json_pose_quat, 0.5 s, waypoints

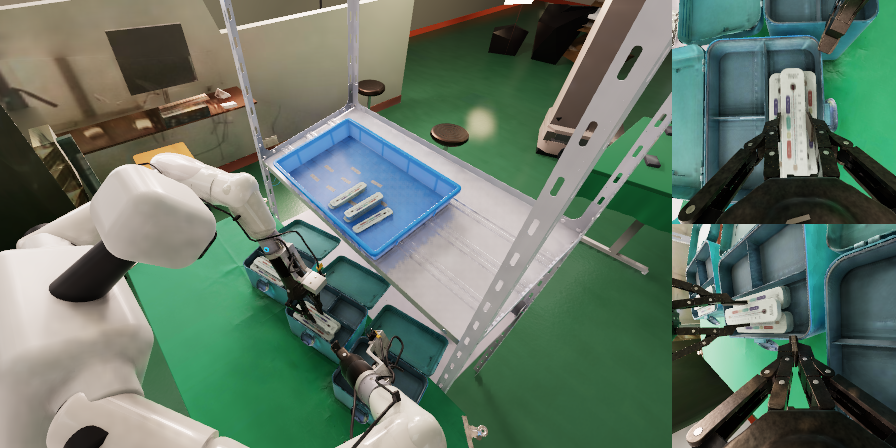R 425 -209 142, 18 69 -70, 12 -73 -68, 0. L 443 -101 146, 13 -47 -87, -96 -26 0, 30. Camera 178 -517 1047, 44 54 -72, 77 -64 0
{"right": {"position": [0.425, -0.209, 0.142], "rotation": [0.370, -0.923, -0.021, -0.106], "gripper": 0.000}, "left": {"position": [0.443, -0.101, 0.146], "rotation": [0.152, 0.769, -0.588, 0.200], "gripper": 0.030}}

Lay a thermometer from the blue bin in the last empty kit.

{"right": {"position": [0.425, -0.209, 0.138], "rotation": [0.367, -0.924, -0.022, -0.102]}, "left": {"position": [0.443, -0.100, 0.144], "rotation": [0.151, 0.772, -0.585, 0.199], "gripper": 0.044}}
